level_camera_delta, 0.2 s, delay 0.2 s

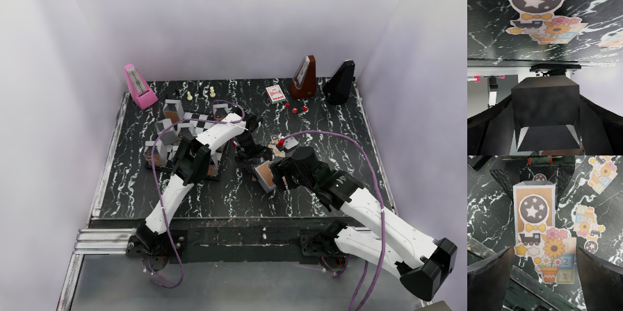R 137 783 358, -42 67 61, 84 3 54, 72. L 81 886 414, 37 78 -50, 84 -5 54, 62. Camera 956, -3 88 48, 100 3 0

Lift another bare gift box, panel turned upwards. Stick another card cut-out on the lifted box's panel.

R487505500504499501496 L495499492495500502496
